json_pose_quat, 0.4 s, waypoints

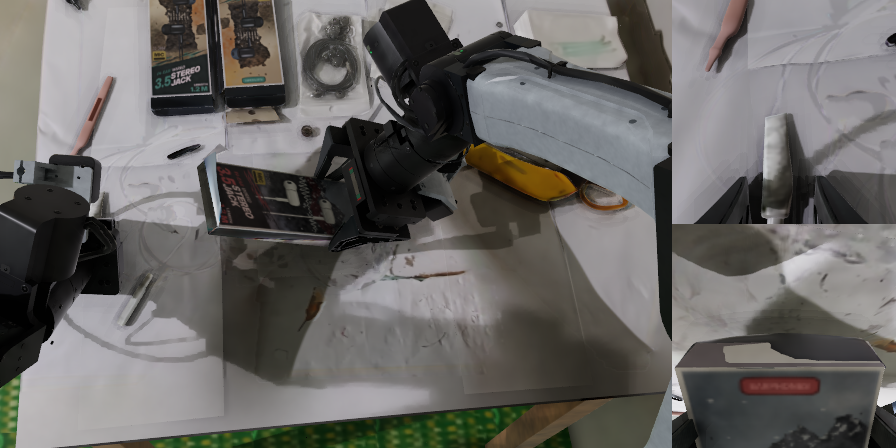R 301 -42 56, -13 55 -82, -98 -20 2, 70. L 304 210 14, 72 -5 -70, -6 -100 0, 32. Camera 5 -2 713, 39 -6 -92, -3 -100 5
{"right": {"position": [0.301, -0.042, 0.056], "rotation": [0.180, -0.739, 0.605, 0.235], "gripper": 0.070}, "left": {"position": [0.304, 0.210, 0.014], "rotation": [0.013, 0.921, -0.028, 0.389], "gripper": 0.032}}

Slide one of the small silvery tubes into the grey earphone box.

{"right": {"position": [0.301, -0.042, 0.057], "gripper": 0.066}, "left": {"position": [0.301, 0.211, 0.009], "rotation": [0.012, 0.926, -0.028, 0.377], "gripper": 0.033}}
